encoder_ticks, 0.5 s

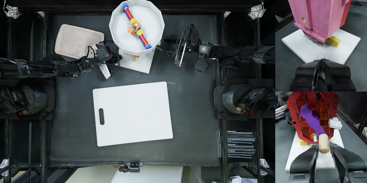R joints -49 10 55 -38 -58 16, 231 -103 117, 25 94 -21, 97 -26 -2, 19. L joints 26 17 49 -2 -35 2, 197 70 28, 37 -76 -54, -90 -44 0, 0. Camera 15 -8 701, 3 -1 -100, 0 -100 1
1495,2165,2671,1620,1387,2229,19,2346,2237,2608,2022,1650,2073,0

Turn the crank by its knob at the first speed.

1491,2171,2664,1621,1380,2219,0,2348,2246,2613,2021,1655,2074,0
